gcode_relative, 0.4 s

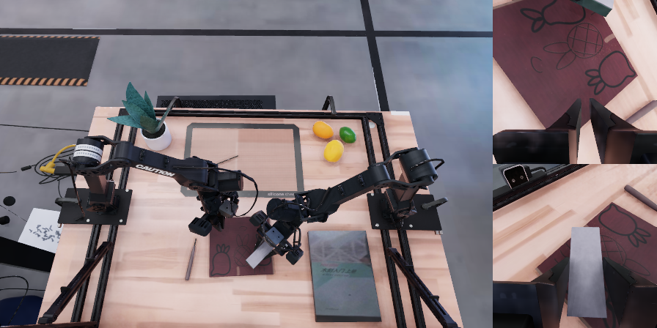R -148 -38 58, -52 55 -65, 71 71 4, 33. L -77 90 62, -49 -20 -85, -80 49 34, 9. Camera -311 10 1001, 43 0 -90, 2 -100 1

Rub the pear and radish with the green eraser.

T1 G91 G1 X14.1 Y-57.6 Z1.4 A-2.8 B-1.7 C26.6 S0.0
T2 G91 G1 X-25.8 Y20.6 Z3.7 A20.2 B-9.7 C19.3 S14.6
